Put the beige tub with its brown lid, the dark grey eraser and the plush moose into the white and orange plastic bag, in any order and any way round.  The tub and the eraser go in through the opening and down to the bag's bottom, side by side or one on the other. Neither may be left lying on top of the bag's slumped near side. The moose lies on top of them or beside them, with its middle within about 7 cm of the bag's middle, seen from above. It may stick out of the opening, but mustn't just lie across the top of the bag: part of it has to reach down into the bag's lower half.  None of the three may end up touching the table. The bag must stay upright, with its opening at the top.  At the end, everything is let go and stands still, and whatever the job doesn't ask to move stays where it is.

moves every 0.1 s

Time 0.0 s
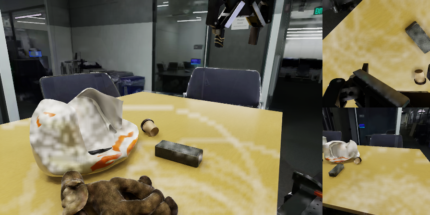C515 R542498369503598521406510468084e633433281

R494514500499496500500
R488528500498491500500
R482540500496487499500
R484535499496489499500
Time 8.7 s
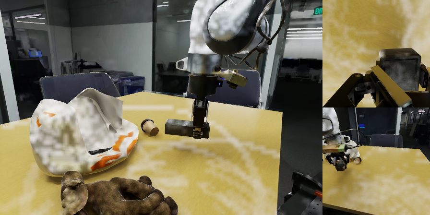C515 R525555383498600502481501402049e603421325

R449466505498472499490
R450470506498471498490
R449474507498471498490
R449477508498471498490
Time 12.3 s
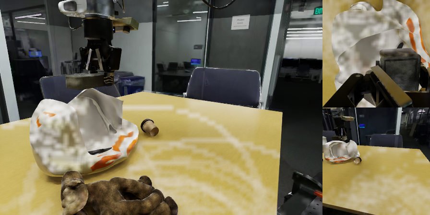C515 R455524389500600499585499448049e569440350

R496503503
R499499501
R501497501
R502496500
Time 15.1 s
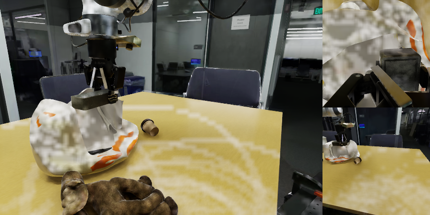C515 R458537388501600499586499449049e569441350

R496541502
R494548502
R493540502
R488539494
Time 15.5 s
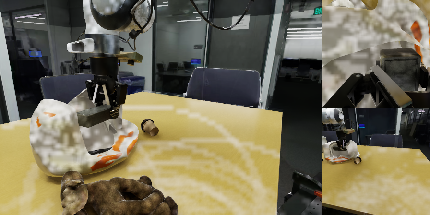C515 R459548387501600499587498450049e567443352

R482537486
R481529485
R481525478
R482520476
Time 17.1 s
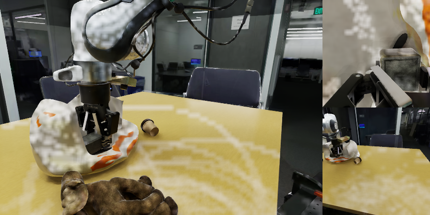C515 R457563373501600499587499450049e562446350

R493510496
R493509497
R492508497
R492507498501501501514
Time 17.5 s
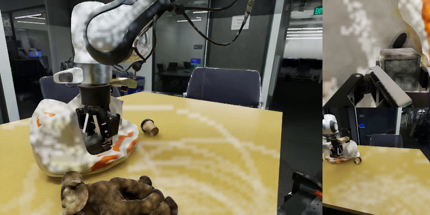C515 R457564373501600499587499450049e562446350

R492507498501501501513
R492506498500501501513
R492506498500501501507
R493506499
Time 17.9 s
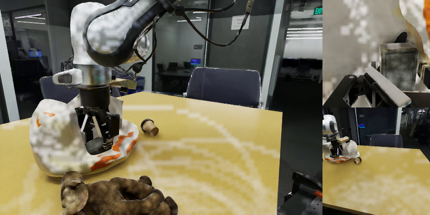C515 R456565373500600499587499450062e562446350

R493504499
R494502499
R495500500
R496498501
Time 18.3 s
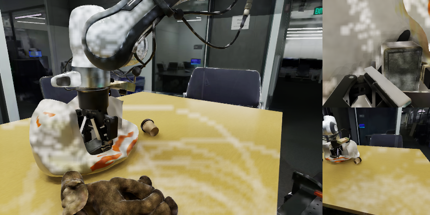C515 R455566372500600499586500450062e561447351

R498498501
hold
hold
hold
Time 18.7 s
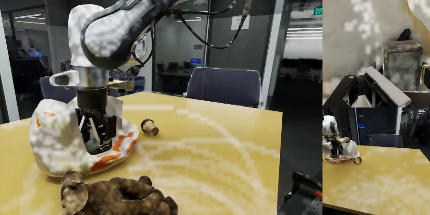C515 R454566372499600499586500450062e561448351

R502500500
R502500500
R502500500
hold
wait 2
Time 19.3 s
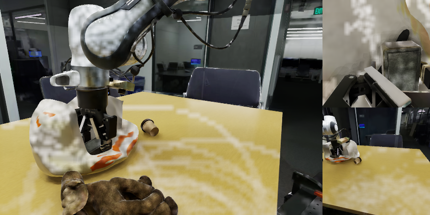C515 R455566372500600499586499450062e561447351

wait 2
R503478503500502500500
R507456505500504500500
R511435507500506500500
R517421505500508500500
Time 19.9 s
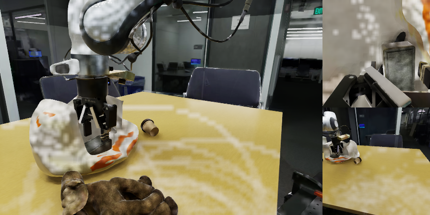C515 R455556375501600500585499447062e564445350

R524418505500510501500
R529420505499511501500
R537429513499511501500
R543438519498512500500
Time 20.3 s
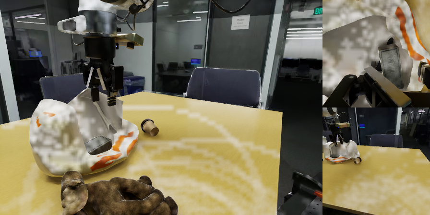C515 R461533381500600501580500440062e573436346

R545456524498511500522
R545471526498510501522
R543482526498508501519
R541494527498507501511
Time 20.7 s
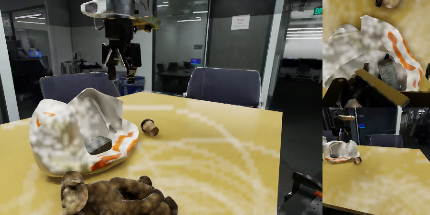C515 R471523391501600501573500432082e580432345

R540501528498507501500
R538506528498507501500
R534514527498507502500
R530521526498506503500
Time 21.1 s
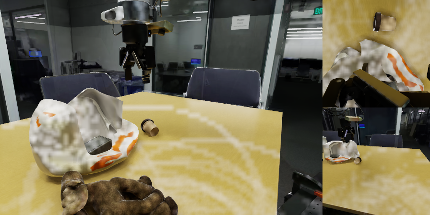C515 R481526402503600500568498426084e582431346

R527526525499506504500
R522533520499506504500
R517539516499506504500
R513541513499505504500
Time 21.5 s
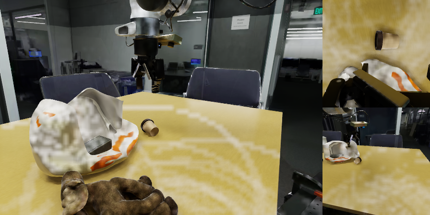C515 R487535410503600500563499423084e583431349

R508533508499504504500
R505530505499504503500
R503525503499504503500
R502523502500504503500
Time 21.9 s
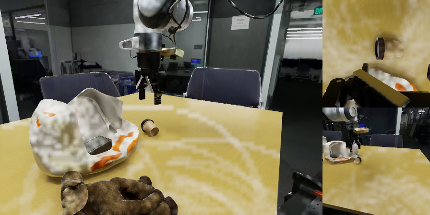C515 R489544412502600499562498421084e582433352

R502520502500504503500
R502518501501504503500
R502515502501503503500
R503513502501503502500
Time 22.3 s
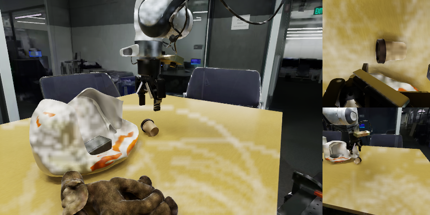C515 R489549412501600498560498420084e581435353

R503512502501503502500
R503511502502503502500
R503511502502503502500
R503509502502503502500
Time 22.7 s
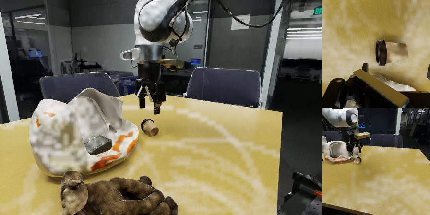C515 R489551412501600497559497420084e580435354

R503506502502502502500
R503504503502502502500
R503502502502502502500
R504502502502502502500
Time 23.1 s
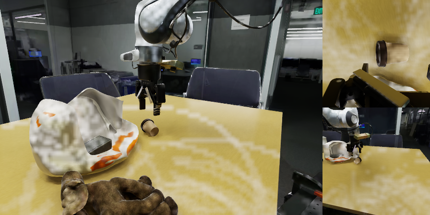C515 R488552412501600498559498419084e580436355

R504502502502502502500
R504501501
R503499499
R502497497
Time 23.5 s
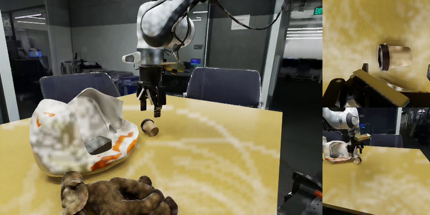C515 R489554414499600499558499418084e580435355

R502495497
R502495497
R501496498
hold
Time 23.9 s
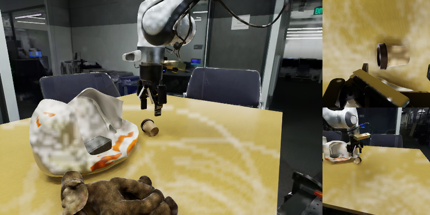C515 R490552413499600500558500418084e580435353

hold
R499502499
R499502499
R499502500
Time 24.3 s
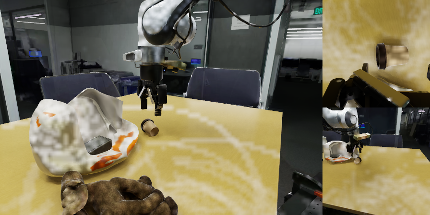C515 R490552413499600500557500418084e581434353

hold
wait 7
R499512501
R499520501500500500500
R499526501500501500500
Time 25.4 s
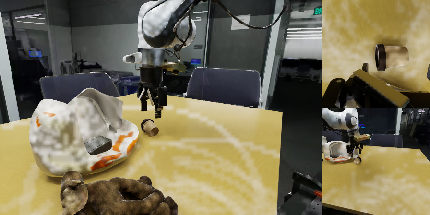C515 R490555412499600499557499418084e580435354

R499526501
R499521502
R499516502
R499512502
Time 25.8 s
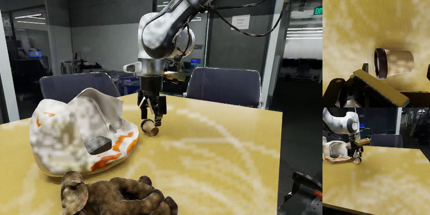C515 R490562412499600497557498418084e578438357

R499510502
R499509502
R500509503
R500509503
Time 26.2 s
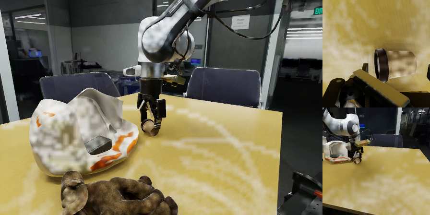C515 R489564412499600497557498418084e577439357

R500507503503501499500
R500506503503501499500
R500504503503501499500
R500502503503501499500
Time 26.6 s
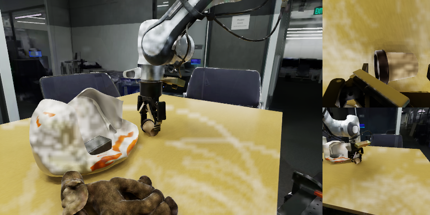C515 R489566412499600496557498418084e577439358

R500501504503501499460
R500501504503500499460
R500501503503500500460
R500501502502500500460
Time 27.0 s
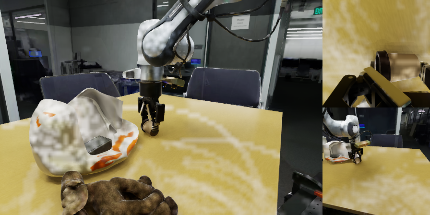C515 R489566413499600499556499417061e576439358

R501501501501500500460
R501501500500500500460
R501501500500500500460
R501501500500500500460
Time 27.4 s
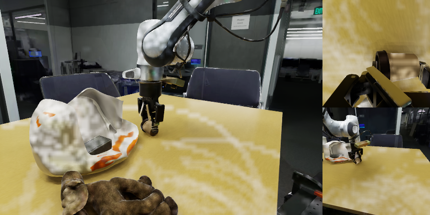C515 R489566413499600499556500417059e577439357

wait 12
R501478499
R500456497
R497435492
R495417486
R495431485
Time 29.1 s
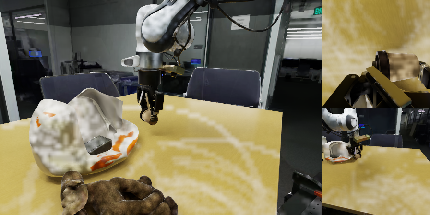C515 R488553413499600502557502418059e579435354

R491431478
R488434474496501500490
R478432469500502500490
R471428466504503500490
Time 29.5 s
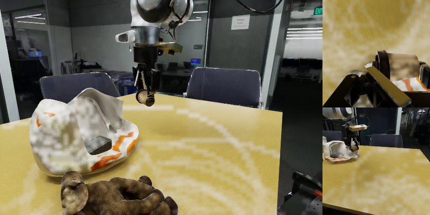C515 R484536408499600504556504417059e583431347

R461432462510505500490
R455438462516506499490
R454457466517507499490
R455473470516507499490
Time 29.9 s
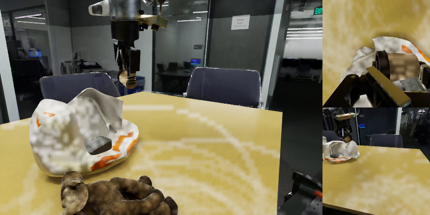C515 R471521398498598521551519416059e581430341

R459485478514507499490
R469492488509505499490
R472497493507505499490
R476498495505504498490
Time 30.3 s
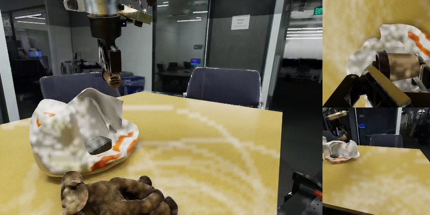C515 R462520392498595532548529417059e577432340

R478498495505504498490
R479497494504503498490
R482496494503503498490
R485495496502503498490
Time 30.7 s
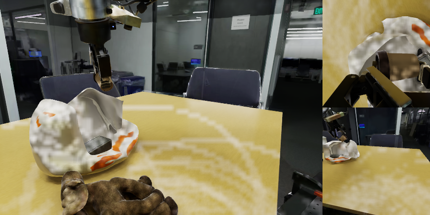C515 R457522390499593537546533418059e572434340

R487494497502503498490
R489494498502503498490
R489494498502503498490
R490494497502502498490
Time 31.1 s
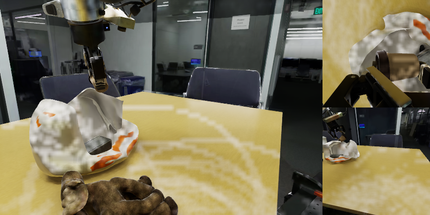C515 R454523389499592539545535418059e570436340

R492493499502502498490
R495493500
R497492501
R499491502
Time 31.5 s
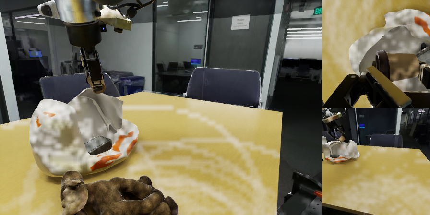C515 R453523388499591540545536418059e568437340

R499491502
R499491501
R499493501
R499496500
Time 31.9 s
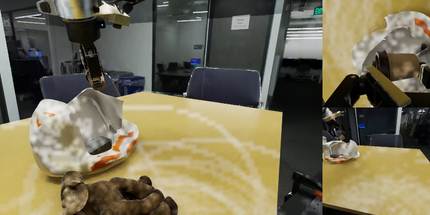C515 R452521388501591541544536418059e568437340

hold
hold
hold
hold
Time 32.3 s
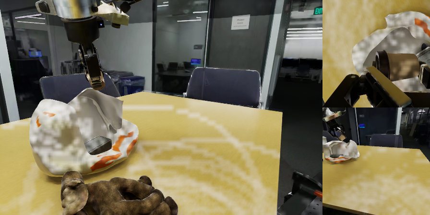C515 R452521389502591541544536418059e567438341

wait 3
R501514499
R502529499
R502543499
R503552500
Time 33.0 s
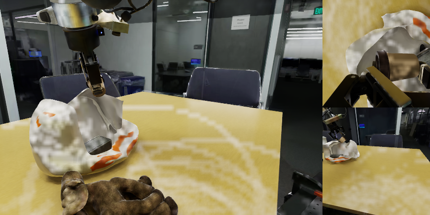C515 R453528388503592540545534417059e566439342

R504555501
R505551501
R506548501501501503490
R507544501501501503490
